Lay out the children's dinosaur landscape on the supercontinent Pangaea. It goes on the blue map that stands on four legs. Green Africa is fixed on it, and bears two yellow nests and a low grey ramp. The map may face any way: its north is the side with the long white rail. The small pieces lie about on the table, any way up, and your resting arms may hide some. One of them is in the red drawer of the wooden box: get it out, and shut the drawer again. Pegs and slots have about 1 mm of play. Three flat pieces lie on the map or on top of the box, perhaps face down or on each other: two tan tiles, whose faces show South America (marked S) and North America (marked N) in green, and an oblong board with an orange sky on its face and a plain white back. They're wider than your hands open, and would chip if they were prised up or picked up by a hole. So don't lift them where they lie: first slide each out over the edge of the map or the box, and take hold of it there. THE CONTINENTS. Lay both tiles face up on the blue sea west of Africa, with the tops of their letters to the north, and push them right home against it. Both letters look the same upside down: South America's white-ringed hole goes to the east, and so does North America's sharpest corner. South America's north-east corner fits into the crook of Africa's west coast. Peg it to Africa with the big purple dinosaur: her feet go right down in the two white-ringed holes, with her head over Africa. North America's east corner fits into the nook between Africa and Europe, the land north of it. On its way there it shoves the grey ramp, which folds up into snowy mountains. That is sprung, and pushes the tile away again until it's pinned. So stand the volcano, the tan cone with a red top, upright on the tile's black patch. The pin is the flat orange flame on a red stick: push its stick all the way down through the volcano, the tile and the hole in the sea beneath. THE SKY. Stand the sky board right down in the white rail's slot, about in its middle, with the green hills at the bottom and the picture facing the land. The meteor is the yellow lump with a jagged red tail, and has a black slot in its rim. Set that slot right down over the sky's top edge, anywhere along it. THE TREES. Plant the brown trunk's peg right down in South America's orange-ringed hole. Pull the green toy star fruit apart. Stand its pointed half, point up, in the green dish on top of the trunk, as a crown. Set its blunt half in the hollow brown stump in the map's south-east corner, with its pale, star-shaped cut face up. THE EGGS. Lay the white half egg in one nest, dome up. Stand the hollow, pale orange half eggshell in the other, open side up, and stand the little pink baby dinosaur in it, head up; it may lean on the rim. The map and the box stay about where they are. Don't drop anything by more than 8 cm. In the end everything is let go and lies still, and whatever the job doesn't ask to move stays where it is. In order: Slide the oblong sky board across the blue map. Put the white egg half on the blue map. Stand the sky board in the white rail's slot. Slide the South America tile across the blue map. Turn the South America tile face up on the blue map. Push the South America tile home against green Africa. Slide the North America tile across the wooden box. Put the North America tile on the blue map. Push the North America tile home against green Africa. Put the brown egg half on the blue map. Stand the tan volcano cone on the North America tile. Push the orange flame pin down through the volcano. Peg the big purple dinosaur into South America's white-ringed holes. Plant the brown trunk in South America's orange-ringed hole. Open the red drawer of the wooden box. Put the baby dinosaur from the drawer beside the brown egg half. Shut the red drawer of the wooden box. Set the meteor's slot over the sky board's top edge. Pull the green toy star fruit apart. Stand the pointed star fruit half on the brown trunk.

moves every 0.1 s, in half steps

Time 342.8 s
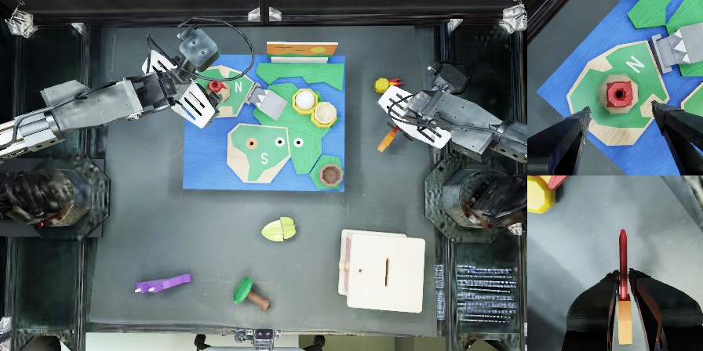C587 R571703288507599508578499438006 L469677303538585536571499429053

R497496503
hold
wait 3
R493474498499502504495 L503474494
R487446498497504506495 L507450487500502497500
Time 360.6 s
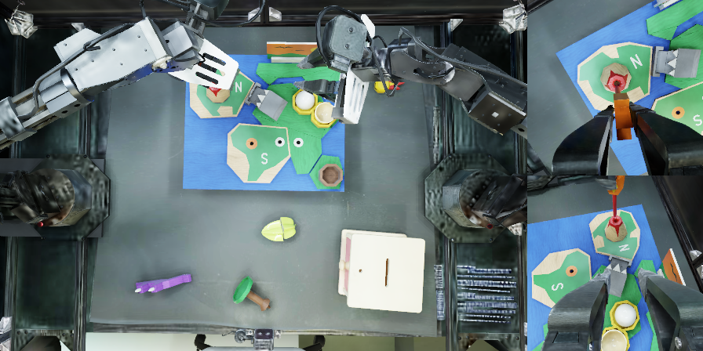C587 R510648299421559515518501598023 L471659304512596524591499459011

R500506500
hold
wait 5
L500508500
L500512503
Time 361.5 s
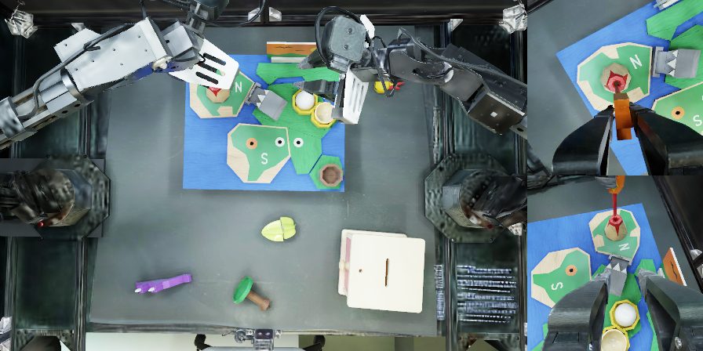C587 R510649299421559514518501598023 L471659304512596524591499459011

L500514503
L499510501
L497506500
L497508500
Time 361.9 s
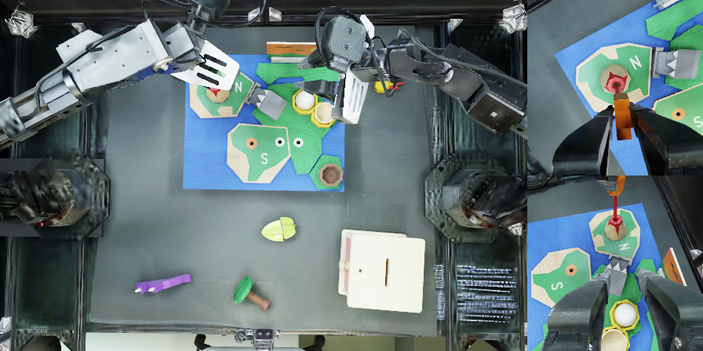C587 R510649299421559514518501598023 L472660304512596524591499459011

L499510501
L499512501
L499510501
L499510501
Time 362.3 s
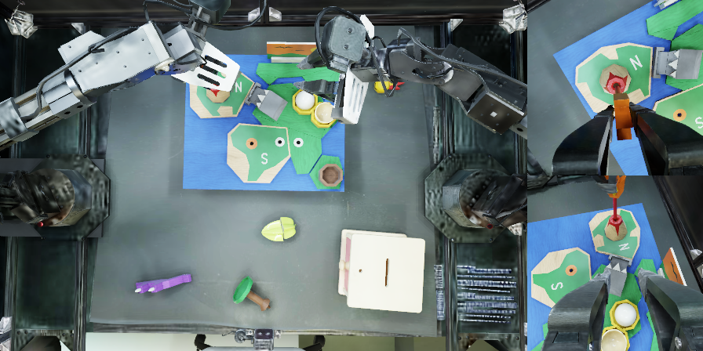C587 R510649299421560514518501598023 L472662304512596524591499459011

L499512501
L499510501
L499512501
L499514501
